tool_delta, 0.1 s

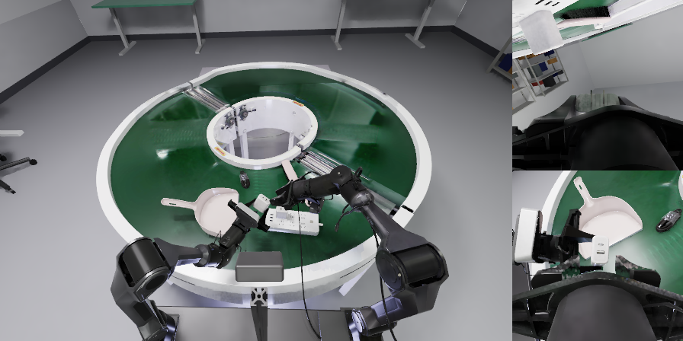R 48 618 451, -79 57 21, 41 25 88, 47. L -10 682 459, 53 -3 85, -81 -31 50, 47. Camera 837, -2 73 68, 100 3 0

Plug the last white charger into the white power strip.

R502502507502502504501 L495502501499497500456
